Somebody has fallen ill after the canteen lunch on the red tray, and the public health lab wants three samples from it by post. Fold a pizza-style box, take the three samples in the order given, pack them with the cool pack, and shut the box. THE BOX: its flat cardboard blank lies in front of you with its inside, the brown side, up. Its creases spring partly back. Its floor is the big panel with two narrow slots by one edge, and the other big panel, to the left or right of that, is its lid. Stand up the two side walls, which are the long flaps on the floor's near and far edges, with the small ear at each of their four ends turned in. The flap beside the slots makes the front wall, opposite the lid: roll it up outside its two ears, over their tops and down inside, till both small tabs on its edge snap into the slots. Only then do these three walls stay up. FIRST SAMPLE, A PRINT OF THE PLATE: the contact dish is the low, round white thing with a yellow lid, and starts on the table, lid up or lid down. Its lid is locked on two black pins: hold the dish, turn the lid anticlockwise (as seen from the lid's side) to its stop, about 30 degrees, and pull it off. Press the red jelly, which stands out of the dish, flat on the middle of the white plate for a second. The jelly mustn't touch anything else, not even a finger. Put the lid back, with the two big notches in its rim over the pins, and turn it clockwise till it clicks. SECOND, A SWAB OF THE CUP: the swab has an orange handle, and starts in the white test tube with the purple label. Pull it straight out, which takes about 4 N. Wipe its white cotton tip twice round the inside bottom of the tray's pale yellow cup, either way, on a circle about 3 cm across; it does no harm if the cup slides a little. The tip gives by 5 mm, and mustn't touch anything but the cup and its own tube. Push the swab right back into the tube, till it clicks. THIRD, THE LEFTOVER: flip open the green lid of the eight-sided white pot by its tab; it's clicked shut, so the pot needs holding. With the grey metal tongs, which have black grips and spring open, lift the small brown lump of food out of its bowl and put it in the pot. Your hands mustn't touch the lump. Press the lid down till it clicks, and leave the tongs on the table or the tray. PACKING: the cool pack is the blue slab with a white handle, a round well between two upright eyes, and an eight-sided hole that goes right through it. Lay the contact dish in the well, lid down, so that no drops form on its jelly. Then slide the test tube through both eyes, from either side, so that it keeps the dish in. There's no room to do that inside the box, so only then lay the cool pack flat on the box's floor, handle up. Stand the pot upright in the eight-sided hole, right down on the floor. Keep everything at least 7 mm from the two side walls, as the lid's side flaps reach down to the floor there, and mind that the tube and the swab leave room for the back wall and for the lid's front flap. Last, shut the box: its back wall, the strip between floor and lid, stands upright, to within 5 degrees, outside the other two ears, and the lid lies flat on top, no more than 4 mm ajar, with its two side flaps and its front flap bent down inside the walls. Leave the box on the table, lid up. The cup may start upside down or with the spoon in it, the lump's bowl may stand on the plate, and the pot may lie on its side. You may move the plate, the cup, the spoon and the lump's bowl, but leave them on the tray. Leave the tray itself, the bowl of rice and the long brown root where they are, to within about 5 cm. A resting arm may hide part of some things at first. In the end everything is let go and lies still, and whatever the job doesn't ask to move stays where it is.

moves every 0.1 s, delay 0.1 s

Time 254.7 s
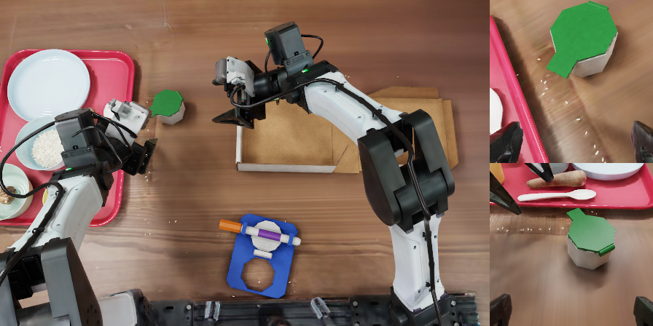C574 R481703345413549498498501600079 L443709331528574562587509451067

R460519513501500500500 L498476502510532483473
R460520512 L498473503515530480481
R472514510 L497471503520526478472
R484507507 L497470503524522477481
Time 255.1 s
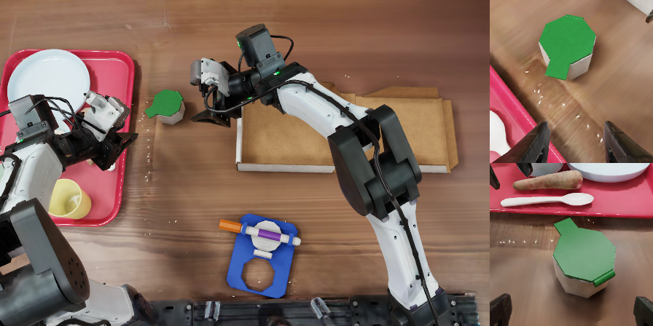C574 R469709347413549497497501600079 L439706331555567550571495430031

R493501507 L496469503527516476474
R495498507 L494469504530510476483
R495499506 L497473504524506482500
R495499506 L501477502517504488500
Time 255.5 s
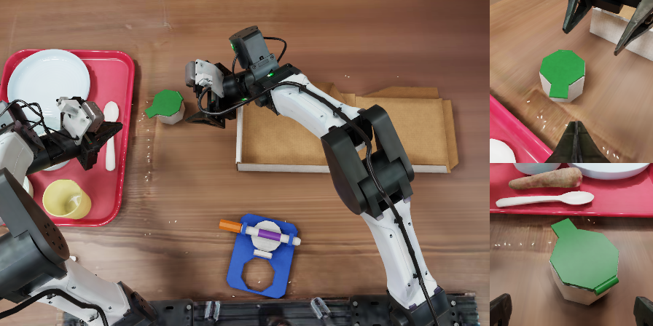C574 R468711348413549497498501600079 L436702332573544552559496420000

R496500504 L503481502511502492500
R497502502 L501485501507501494500
R498503500 L500489500503500494500
R498501500 L500490500502500495500
